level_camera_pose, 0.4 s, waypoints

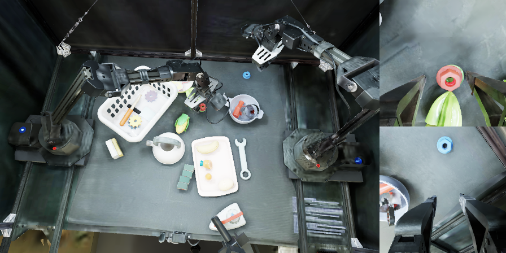R 290 812 548, 0 100 1, 73 -1 68, 31. L 58 927 431, 16 97 -16, -68 -1 -73, 54. Camera 942, 0 94 34, 100 0 0
R572703387500600501573499568031 L514732358516597484432499427054

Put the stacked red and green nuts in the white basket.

R572703387500600501573499568032 L515732358516597484432499426000
